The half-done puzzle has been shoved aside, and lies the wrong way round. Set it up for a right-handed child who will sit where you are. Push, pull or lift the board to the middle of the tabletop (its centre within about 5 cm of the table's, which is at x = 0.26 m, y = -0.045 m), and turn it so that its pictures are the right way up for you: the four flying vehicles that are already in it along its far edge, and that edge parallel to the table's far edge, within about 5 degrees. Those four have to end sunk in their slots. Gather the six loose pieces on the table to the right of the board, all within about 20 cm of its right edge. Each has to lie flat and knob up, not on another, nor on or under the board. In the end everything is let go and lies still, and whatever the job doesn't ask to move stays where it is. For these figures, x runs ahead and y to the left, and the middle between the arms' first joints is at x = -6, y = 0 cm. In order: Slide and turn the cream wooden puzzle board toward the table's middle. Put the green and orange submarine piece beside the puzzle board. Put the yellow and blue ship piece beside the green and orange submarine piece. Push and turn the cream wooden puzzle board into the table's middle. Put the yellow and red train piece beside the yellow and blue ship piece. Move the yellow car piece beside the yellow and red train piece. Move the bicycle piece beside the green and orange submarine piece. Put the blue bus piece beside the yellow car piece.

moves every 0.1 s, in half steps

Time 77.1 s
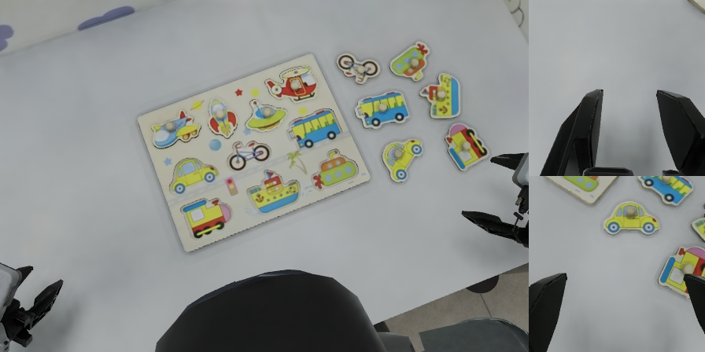C576 R574654285439570538555502583081e588612223 L431658256529575560591499458039e444629193

R528476473507504503500
R519486484504504502500
R510492496
R509494495
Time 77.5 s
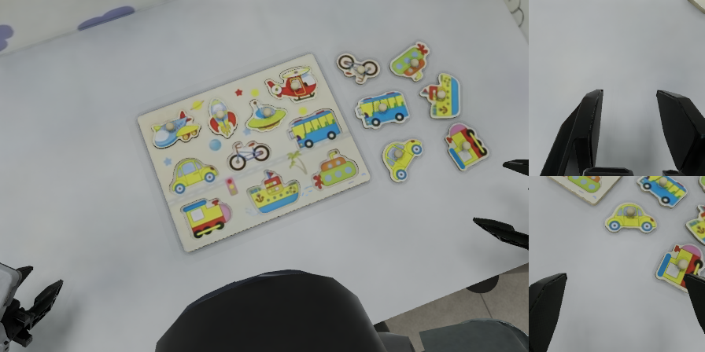C576 R576652283439568540555500583081e588612221 L431658256529575560591499458039e444629193

R509496495
R509496495
R506498496
R505500498
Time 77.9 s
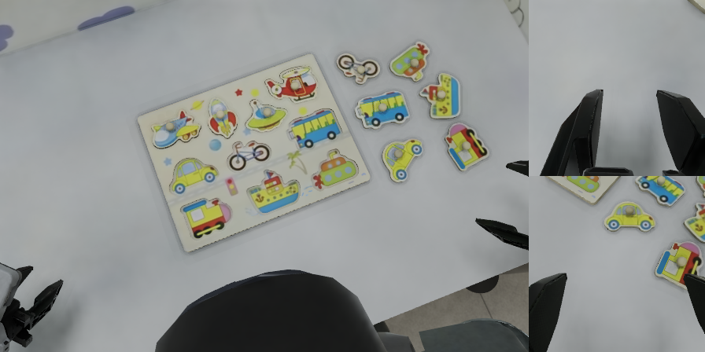C576 R576651283439568541556500583081e587612220 L431658256529575560591499458039e444629193

hold
hold
hold
hold
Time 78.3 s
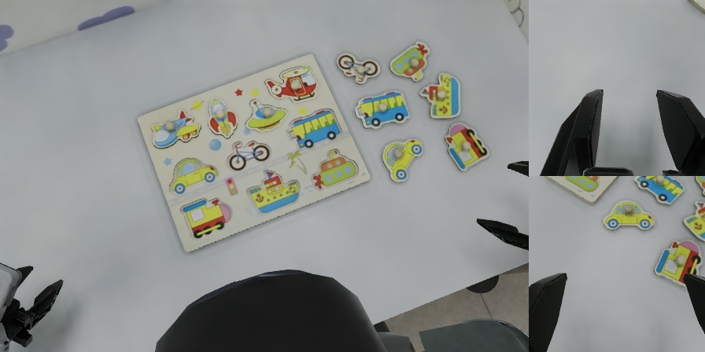C576 R577651283439568541557501582081e587612220 L431658256529575560591499458039e444629193

hold
hold
hold
hold
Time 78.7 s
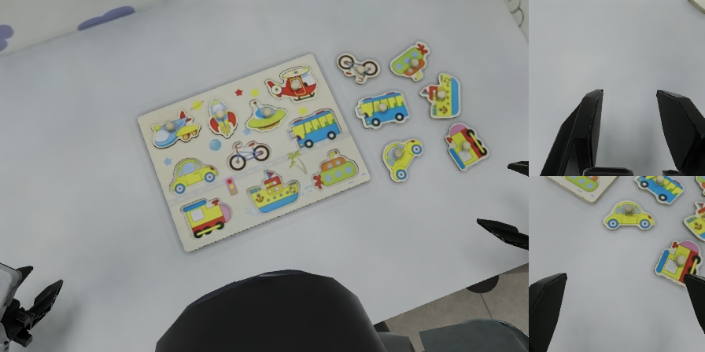C576 R577651283439568541557500582081e587612220 L431658256529575560591499458039e444629193

hold
hold
hold
hold
